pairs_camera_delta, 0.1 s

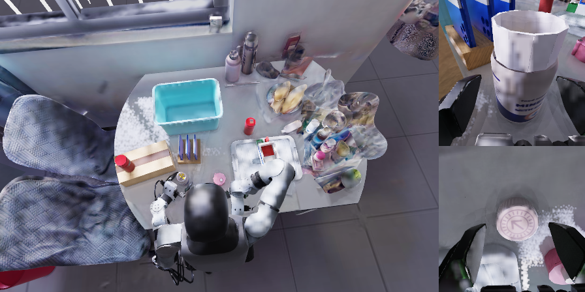R 73 219 1025, 2 38 92, -100 -1 2, 64. L -162 150 1060, 56 -66 50, 82 53 -23, 78. Camera 1068, -1 -37 -93

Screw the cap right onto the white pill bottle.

R: position x=+1 y=+1 z=+4 rotation rx=+0.1 ry=-0.2 rz=+0.2 grip=-1 | L: position x=+6 y=-4 z=+5 rotation rx=+0.0 ry=+0.0 rz=+0.1 grip=+1
